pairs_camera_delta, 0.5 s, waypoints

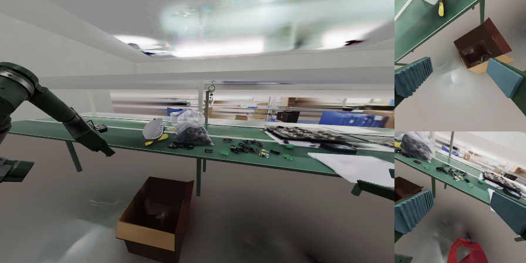R 463 123 274, -4 3 100, 96 -29 5, 86. L -377 60 450, -3 60 80, 78 51 -36, 86. Base. Camera 351, 1 -95 -31

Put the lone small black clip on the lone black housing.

R: rotation rx=-0.1 ry=+0.0 rz=+0.0 | L: position x=+0 y=+0 z=+0 rotation rx=+0.1 ry=+0.0 rz=+0.0 | base forward=+25 left=-3 turn_left=+1.7
